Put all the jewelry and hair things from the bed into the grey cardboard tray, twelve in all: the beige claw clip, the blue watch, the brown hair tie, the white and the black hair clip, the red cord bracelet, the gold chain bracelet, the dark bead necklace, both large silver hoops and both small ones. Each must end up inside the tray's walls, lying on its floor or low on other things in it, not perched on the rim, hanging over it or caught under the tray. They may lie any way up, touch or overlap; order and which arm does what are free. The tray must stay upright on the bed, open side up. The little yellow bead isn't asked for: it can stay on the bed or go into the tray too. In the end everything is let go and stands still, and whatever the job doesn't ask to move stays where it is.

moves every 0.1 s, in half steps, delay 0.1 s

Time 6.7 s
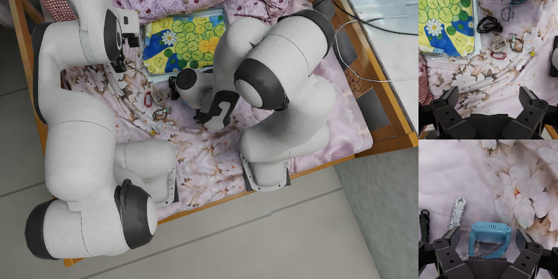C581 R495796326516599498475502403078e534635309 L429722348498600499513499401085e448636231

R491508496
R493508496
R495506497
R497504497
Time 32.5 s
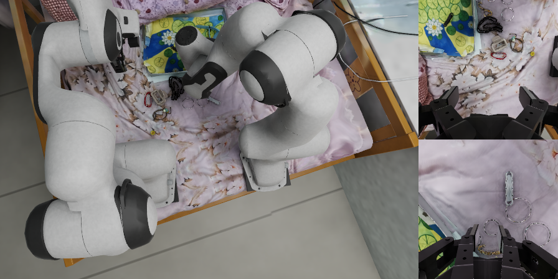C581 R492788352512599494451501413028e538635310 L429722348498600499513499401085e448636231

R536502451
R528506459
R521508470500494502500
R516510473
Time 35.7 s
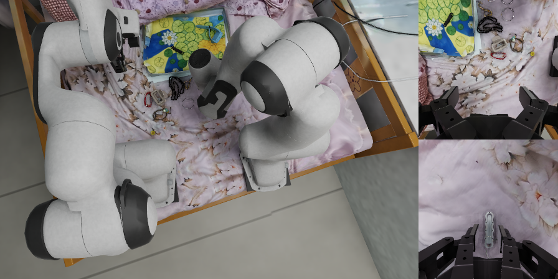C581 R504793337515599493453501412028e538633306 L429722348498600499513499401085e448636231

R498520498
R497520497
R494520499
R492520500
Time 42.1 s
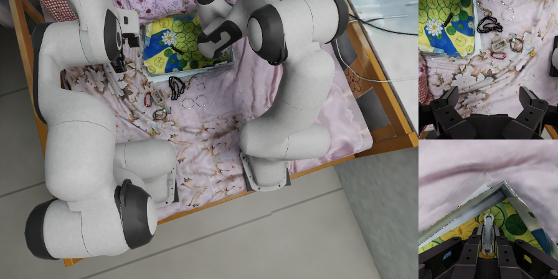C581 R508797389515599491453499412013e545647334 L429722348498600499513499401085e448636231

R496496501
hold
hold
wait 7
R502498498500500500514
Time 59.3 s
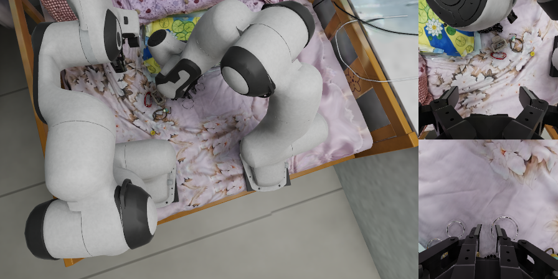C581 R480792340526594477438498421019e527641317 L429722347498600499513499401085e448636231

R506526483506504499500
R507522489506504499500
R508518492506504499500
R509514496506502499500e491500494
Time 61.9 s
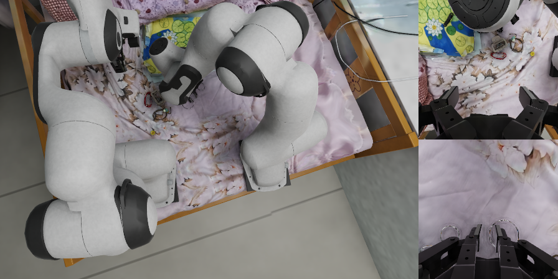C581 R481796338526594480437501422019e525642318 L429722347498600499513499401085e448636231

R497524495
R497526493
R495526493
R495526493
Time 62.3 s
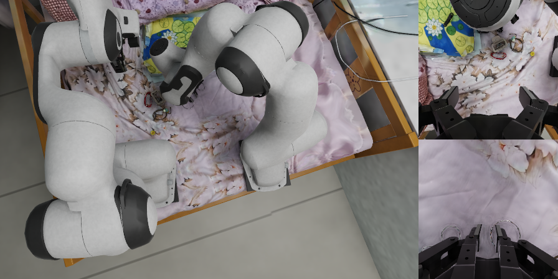C581 R481796338526595481437502422019e525642318 L429722347498600499513499401085e448636231

R495526493e482516516
R495524495e482516516
R494524492494500501500
R494520492494500501500
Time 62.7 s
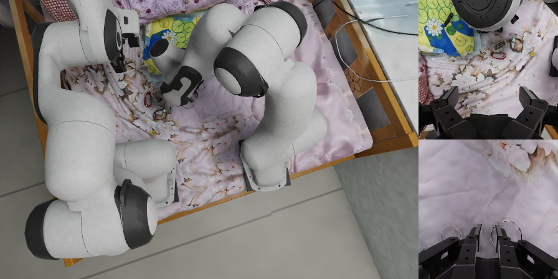C581 R481797338527595481437502422019e524642318 L429722347498600499513499401085e448636231

R493514496494500501500
R492508500
R500500500500500500500
hold
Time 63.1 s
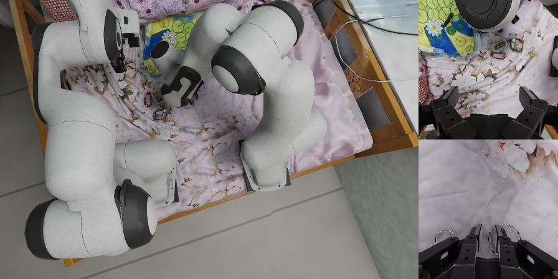C581 R482799337527594480437501422019e523643319 L429722347498600499513499401085e448636231

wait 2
R500502500500500500481
R500504500500500500481
R500504500500500500481
R502502502
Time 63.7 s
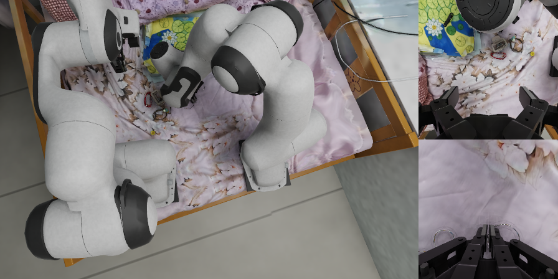C581 R481799337527594480438501422003e523643319 L429722347498600499513499401085e448636231

R502502502
R502502502
R502502502
R502502502
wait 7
R501478506498502502499
R498452510
R490420537498508502499
R482388562498510502499
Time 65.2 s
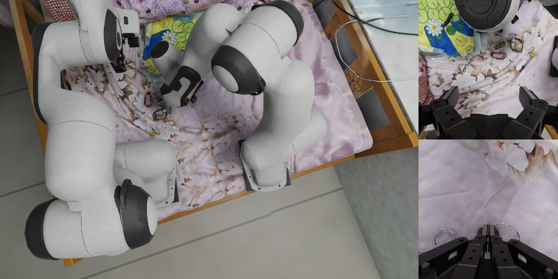C581 R481799338526594479436501423002e523643319 L430722347498600499513499401085e448636231

R477380577498510502499
R475386583498508502499
R475402574497506503499
R482432543495502503499
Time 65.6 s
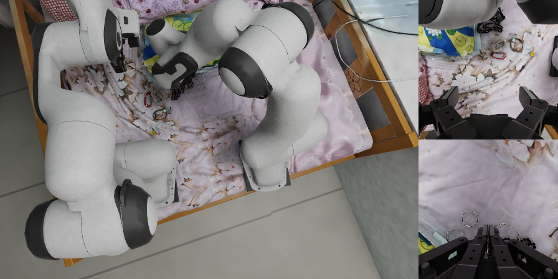C581 R478787350525594479431502428002e527640317 L430722347498600499513499401085e448636231

R482446543493504503499
R479452549493504503499
R473452566493506503499
R475462550491504502499
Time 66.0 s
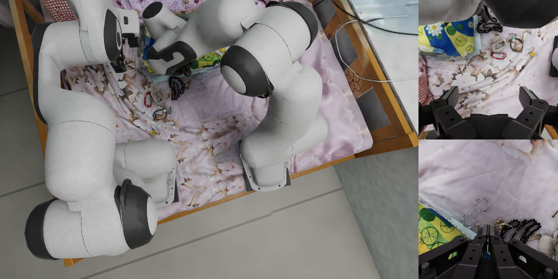C581 R476781360524595479428503431002e528640317 L430722347498600499513499401085e448636231

R471476555491504502499
R468488560489504504499
R465494574491506504499
R465516574491506502499
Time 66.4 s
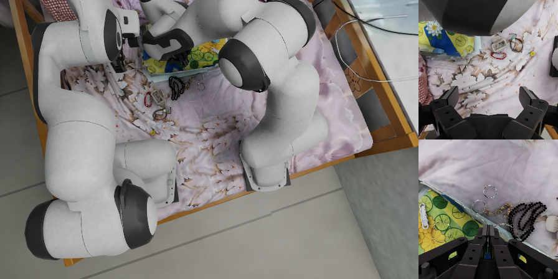C581 R474778370523595478425503434002e527643321 L430722347498600499513499401085e448636231

R466536568491506502499
R469548557491506502499
R475536539494502501499
R478534524496502501499
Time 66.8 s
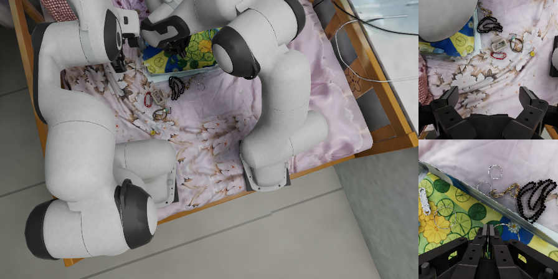C581 R471785380521594475421501438002e524650330 L430722347498600499513499401085e448636231

R482524515
R484518509
R486514507500500500499
R486508509
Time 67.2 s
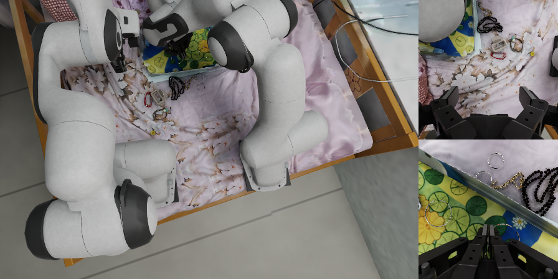C581 R470793381520594472420499440002e522656335 L430722347498600499513499401085e448636231

R486504509e486508499
R484502509e484506497
R482500506
R479498503502500500499
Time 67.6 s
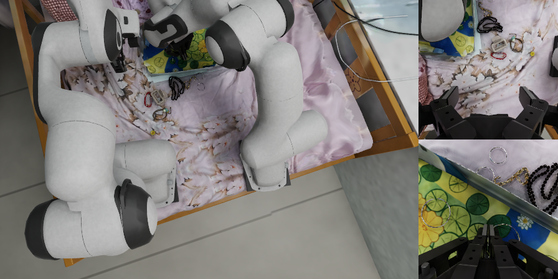C581 R471797382521594472420500441002e521658337 L430722347498600499513499401085e448636231

R479498503
R481492504
R483486504
R483486504
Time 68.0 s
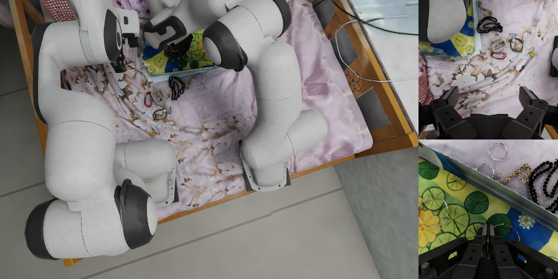C581 R470798382521594472419500441002e520659337 L430722347498600499513499401085e448636231

R483486504
R483486504
R483486504
R483486502
R488488499
R493490496
R497494493
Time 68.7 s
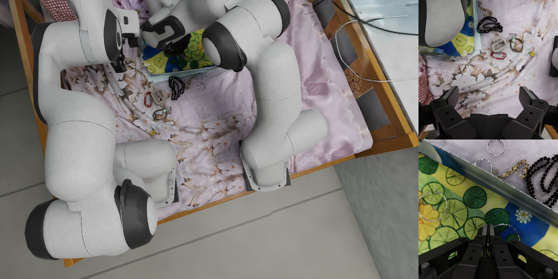C581 R468798384520594474420501440001e519659337 L430722347498600499513499401085e448636231

R501494494
R503494495
R500500500500500500499
R500500500
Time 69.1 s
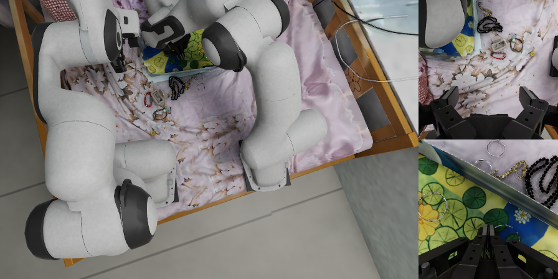C581 R468797383521594473420501440001e519659337 L430722347498600499513499401085e448636231

hold
hold
R500480500500500500518
R500458498500500500518
R515430481500500500518
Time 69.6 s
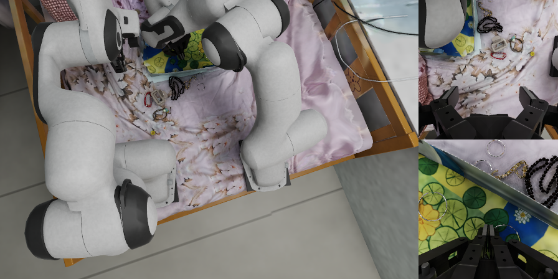C581 R468797383521594473420501440007e519659337 L430722347498600499513499401085e448636231

R529404463500498500506
R548410441
R567426421
R574448416499496504500
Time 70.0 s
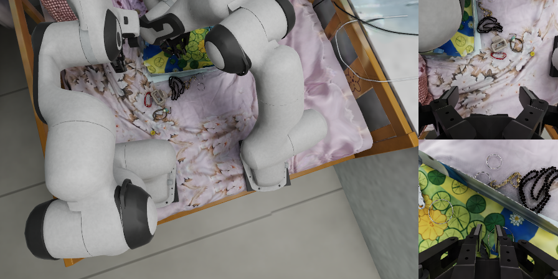C581 R469788381522594473420502441019e521654332 L430722347498600499513499401085e448636231

R581474412499494504500
R581490414501494506500
R573500420501494506500
R574510418501494506500
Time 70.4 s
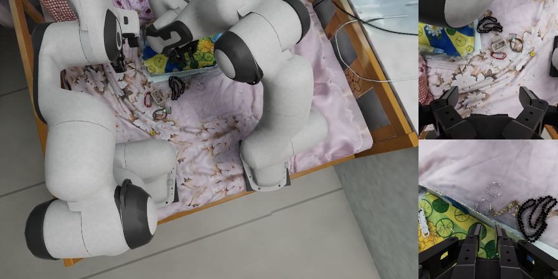C581 R478784370523593472420502440019e526646325 L430722347498600499513499401085e448636231

R568514423503492507500
R565514428503492507500
R551508446503494507500
R540510458501494506500
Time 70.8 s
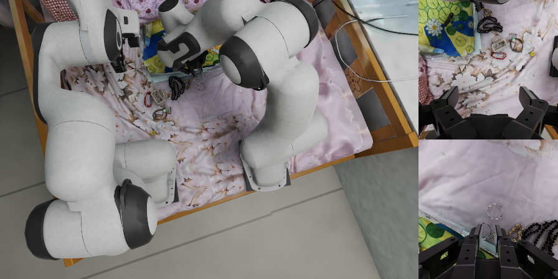C581 R486788361523593472420502440019e528642321 L430722347498600499513499401085e448636231

R531514470503494507500
R526518477503494507500
R525518479501494506500
R524518483501494504500
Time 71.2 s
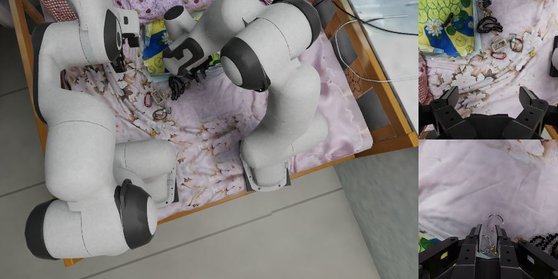C581 R489791357522594473420501440019e529641320 L430722347498600499513499401085e448636231

R521518486501492504500
R519520488501492504500
R521522488501492504500
R521526490501492504500
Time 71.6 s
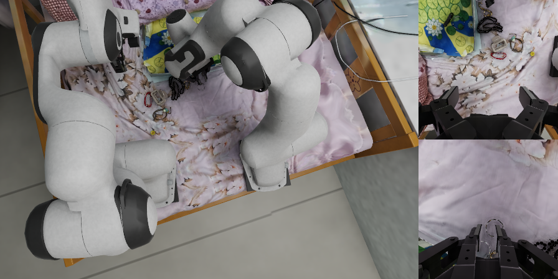C581 R490792355522594473420501440019e529642320 L430722347498600499513499401085e448636231

R520522492501492504500
R517520496501492504500
R517516498502492502500
R516512500502492502500
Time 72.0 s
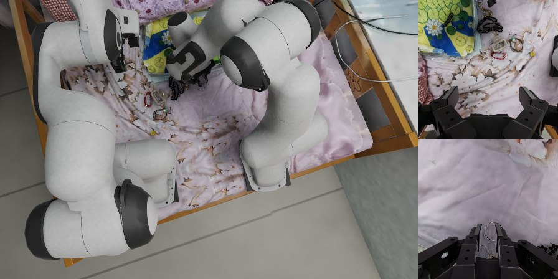C581 R491794354521594472420501440019e529642321 L430722347498600499513499401085e448636231

R516512500502492502500
R516512502502492502500
R516510502502494502500
R512508501
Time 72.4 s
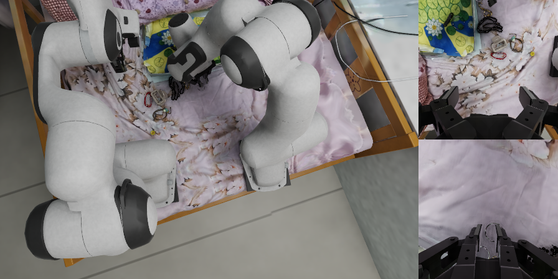C581 R492795354521594473421500439019e529642321 L430722347498600499513499401085e448636231

R506504501
hold
hold
hold
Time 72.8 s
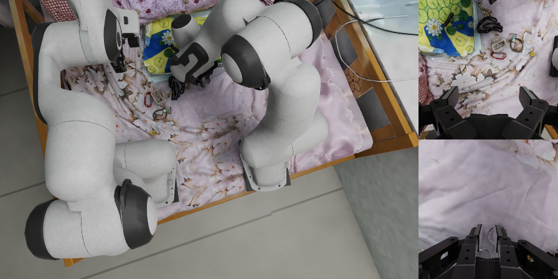C581 R493796354521594474422500438019e529642321 L430722347498600499513499401085e448636231

hold
R496506499
R496512499
R496518499
R496518499
R496518499
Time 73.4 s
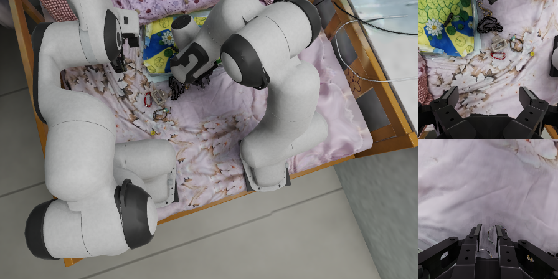C581 R493797354521594474422500437019e529642322 L430722347498600499513499401085e448636231

R498516502
R497512503
R497510505
R497508505
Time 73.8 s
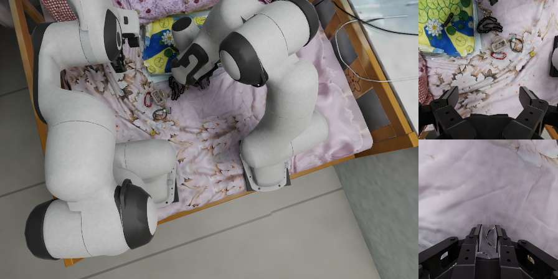C581 R493799353521594474423499437019e529643323 L430722347498600499513499401085e448636231

R497508505
R496508507
R496506507
R494504507
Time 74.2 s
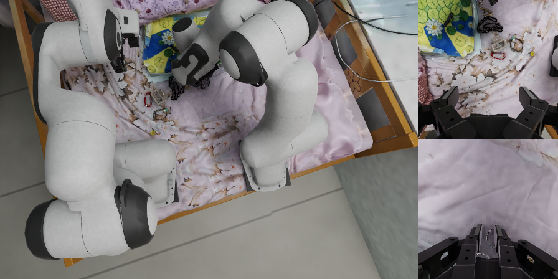C581 R493800353520594474423499436019e528644324 L430722347498600499513499401085e448636231

R494504507
R494504507
R494504507
R495502505
R495502503
R496502501
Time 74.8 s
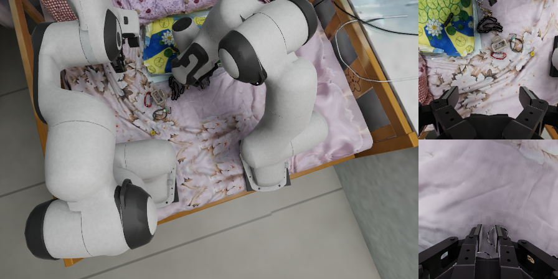C581 R493800354520594474422499437019e528644324 L430722347498600499513499401085e448636231

hold
hold
hold
R500502500498498500481
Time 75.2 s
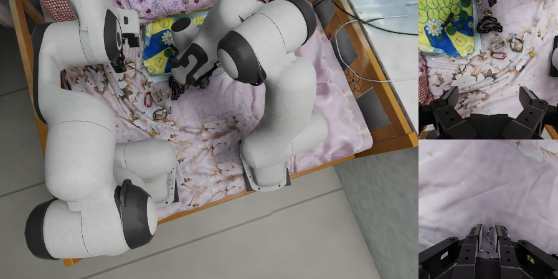C581 R493800354521594474422500438019e528644324 L430722347498600499513499401085e448636231

R500504500498498500481
R500504500500498500481
R501504496
R501502494
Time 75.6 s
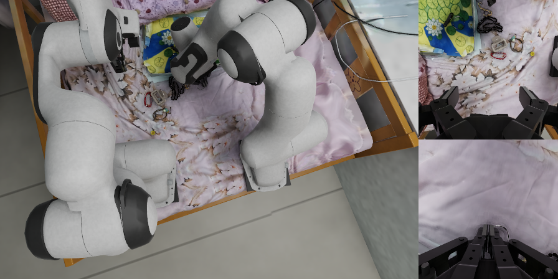C581 R493800354521594474422500437002e528645324 L430722347498600499513499401085e448636231

R501502494
R501502494
R501502494
R501502494
R501502496
R501502496
R501502496
R501502496
R503502497
R503502497
R500482500500498500498
R499460504500496500498
R493430523498480500498
R485402542498466500498
R476382570500456500498
R472372590504452501498
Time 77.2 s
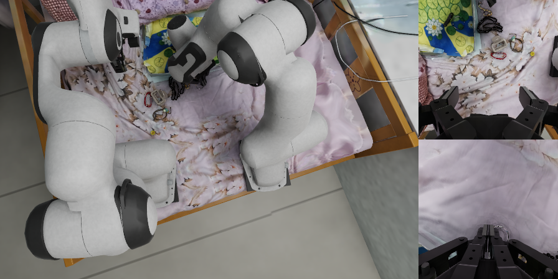C581 R491797356524594474429499430002e528644323 L430722347498600499513499401085e448636231

R470384598504452501498
R472398596502454500498
R479422575500464500498
R479446577500464500498
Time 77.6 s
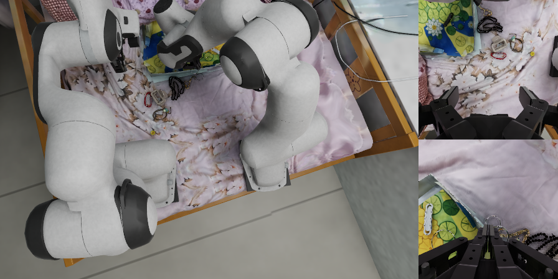C581 R486784369528594482446500416002e528642321 L430722347498600499513499401085e448636231

R475468583498462500498
R476480572498468500498
R478512563496466499498
R482532551497466497498
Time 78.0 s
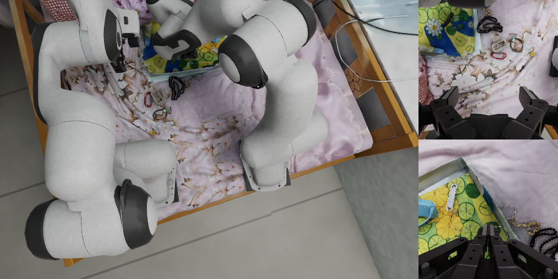C581 R482782378530595488461501408002e527644323 L430722347498600499513499401085e448636231

R486542544497468497498
R486540534498474500498
R489530530500478502498
R494516527502482502498
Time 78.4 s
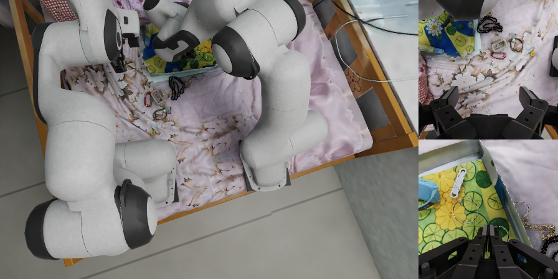C581 R481791382533594491475499403002e524650330 L430722347498600499513499401085e448636231

R496504528502486500498
R498496526502488500498
R496492528502490500498
R496490528502490500498
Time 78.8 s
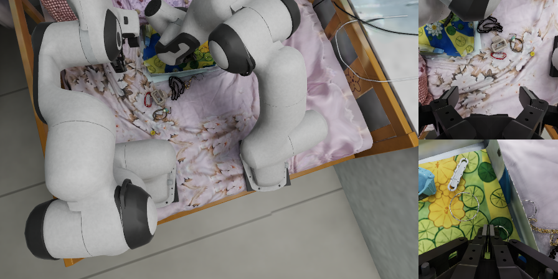C581 R481797382533594492480499402002e523653333 L430722347498600499513499401085e448636231

R496492528502490500498
R496492528502490500498
R496488526502492500498
R496486526502494500498
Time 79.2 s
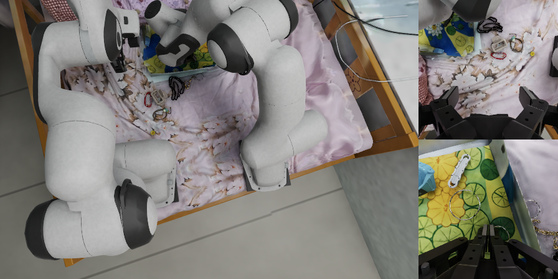C581 R480799382534594493483499401002e522654333 L430722347498600499513499401085e448636231

R496486526
R496486526
R496486526
R496486526
R497486522
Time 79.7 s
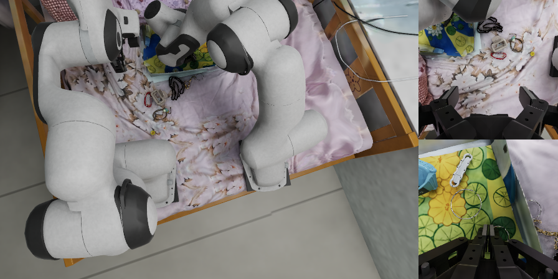C581 R480798383534594494485499401002e522654333 L430722347498600499513499401085e448636231

R498488516
R501488506
R500490500
R503492495
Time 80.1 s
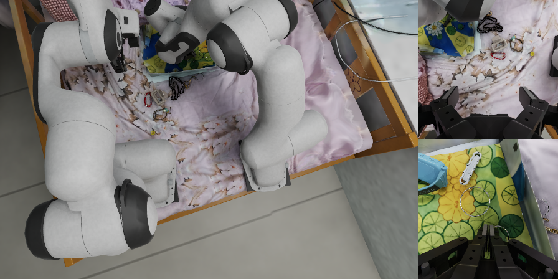C581 R480798386533594495486500401002e522654334 L430722347498600499513499401085e448636231

R503494495
R503494495
R503494495
R503494497
R503494497
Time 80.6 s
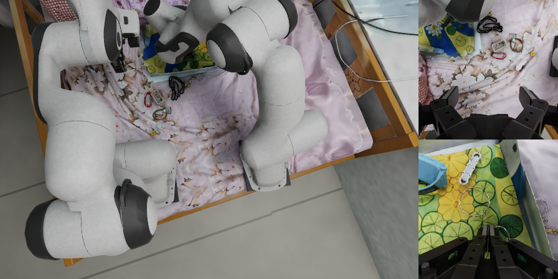C581 R480798386534594495486499401002e522654334 L430722347498600499513499401085e448636231

R502494498
R502494498
R500494498
R500494498
R500494498
R501496496
R501498496
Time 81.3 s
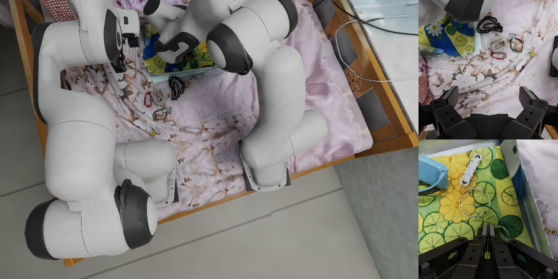C581 R480797386534594495486500401002e522654333 L430722347498600499513499401085e448636231

R501500494
R501502494
R501502494
R501502496
hold
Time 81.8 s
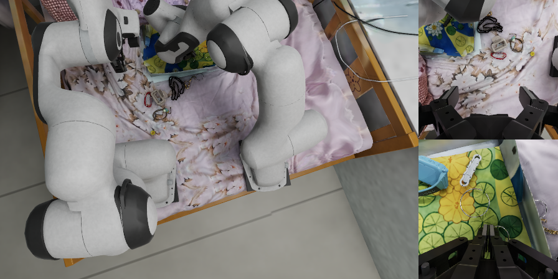C581 R480797385534594495486500401002e522654333 L430722347498600499513499401085e448636231

hold
hold
hold
R500498500502500502517
R500498500502500502517
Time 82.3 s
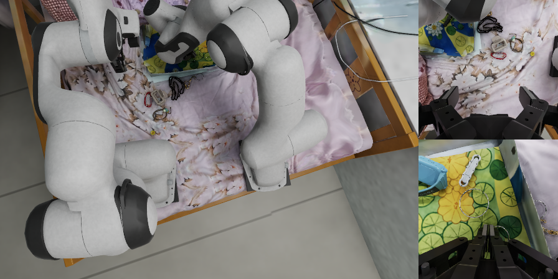C581 R480797385534594495486500401002e522654333 L430722347498600499513499401085e448636231

R500496500502500502517
R500496500502500502506
R500474500
R500454502
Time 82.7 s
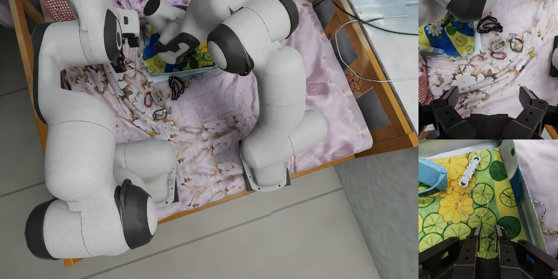C581 R480796385534594495486500401019e522653332 L430722347498600499513499401085e448636231

R501416496500490500500
R505388489498482500500
R514372466496472499500
R524368448496468501500
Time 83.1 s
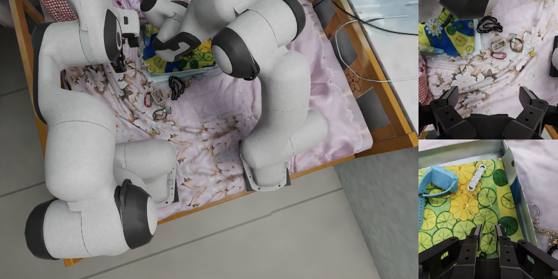C581 R479786386534594499492502400019e525648327 L430722347498600499513499401085e448636231

R535398426496470501500
R542430411496472501500
R542460411496476501500
R539502417496476501500
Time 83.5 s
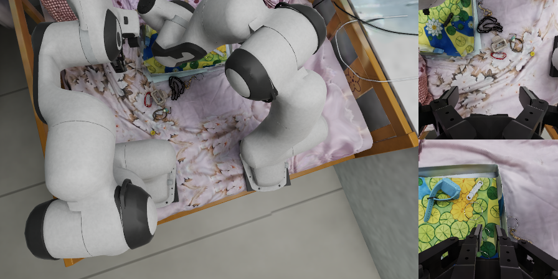C581 R483770377535594504507502400019e531637313 L430722347498600499513499401085e448636231

R532532423495476503500
R527548434495478503500
R519566453497476503500
R512574472500474502500
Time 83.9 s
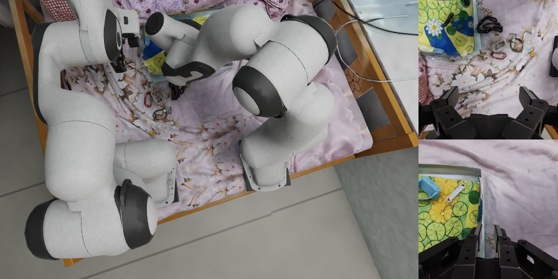C581 R488774364534594506517500401019e534634305 L430722347498600499513499401085e448636231

R506576483500476502500
R497564493500484502500
R491564502500488502500
R488562510500492502500
